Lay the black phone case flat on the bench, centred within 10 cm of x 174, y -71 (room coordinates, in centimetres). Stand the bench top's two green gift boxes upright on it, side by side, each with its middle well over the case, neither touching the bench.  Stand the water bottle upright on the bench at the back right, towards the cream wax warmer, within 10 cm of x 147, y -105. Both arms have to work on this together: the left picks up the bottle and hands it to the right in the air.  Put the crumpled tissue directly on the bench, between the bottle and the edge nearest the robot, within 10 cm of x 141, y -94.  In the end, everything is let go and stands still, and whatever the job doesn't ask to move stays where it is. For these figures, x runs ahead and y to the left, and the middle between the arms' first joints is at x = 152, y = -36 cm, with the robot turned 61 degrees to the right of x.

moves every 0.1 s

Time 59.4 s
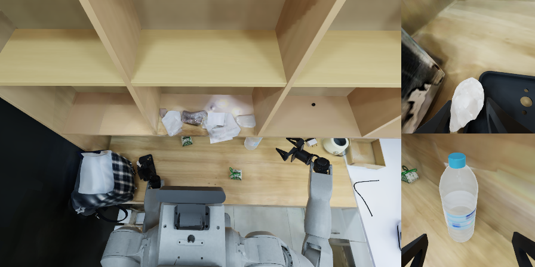C565 R605764358435533569573499569089e614765217 L394816344437545563577526559035e438787202

R498501499 L499504497
L499503498
L499503498
L499503498
L499503498
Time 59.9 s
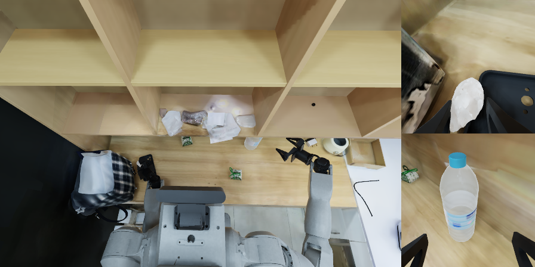C565 R605764358435534568572499569089e614765217 L394817344437545563577526558035e438787202

L499502499
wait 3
L503494500500503500490
L507488501500505500490
L517479503500512500490
L528470506501517500490
